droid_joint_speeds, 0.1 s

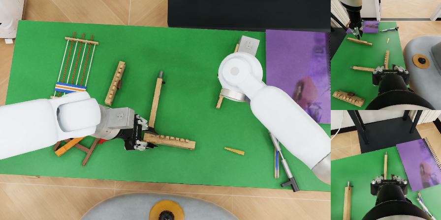R joints -10 60 -43 77 125 -28 69, 597 -160 309, 31 -6 -95, -22 -98 -1, 31. L joints -19 -43 91 -101 -52 17 24, 391 44 326, 1 -55 -83, -100 -3 1, 31. Camera 172 -2 1461, 26 2 -97, 9 -100 0

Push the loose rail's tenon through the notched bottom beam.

[0.10, 0.18, -0.13, -0.30, -0.07, 0.13, -0.07, 0.70, 0.02, -0.18, 0.03, 0.23, 0.18, -0.33, 0.26, 0.70]
